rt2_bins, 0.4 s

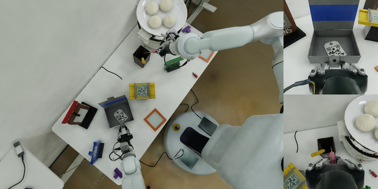R 607 -218 255, 49 -2 -87, -19 -98 -8, 17. L 521 251 47, 58 -40 -71, -57 -82 0, 30. Camera 434 161 1176, 10 -13 -99, -80 -60 0

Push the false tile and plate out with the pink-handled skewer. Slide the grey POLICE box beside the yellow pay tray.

0 112 131 166 128 128 128 255 155 110 129 127 128 113 255
